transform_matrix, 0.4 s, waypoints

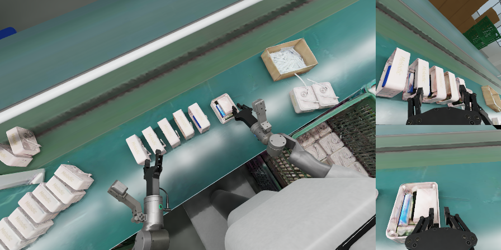R 385 -245 43, 92 -4 -40, -5 -100 0, 21. L 346 194 185, 86 -37 -34, -1 -69 72, 72. Camera 218 123 815, 26 -15 -95, -51 -86 0
right matrix: 0.396 -0.048 0.917 0.385 -0.018 -0.999 -0.044 -0.245 0.918 0.001 -0.396 0.043; gripper: 0.021
left matrix: 0.502 -0.005 0.865 0.346 0.622 -0.693 -0.365 0.194 0.601 0.721 -0.345 0.185; gripper: 0.072

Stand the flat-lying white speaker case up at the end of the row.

right matrix: 0.395 -0.048 0.918 0.386 -0.017 -0.999 -0.045 -0.245 0.919 0.002 -0.395 0.041; gripper: 0.000
left matrix: 0.502 -0.005 0.865 0.346 0.621 -0.693 -0.365 0.194 0.601 0.721 -0.345 0.184
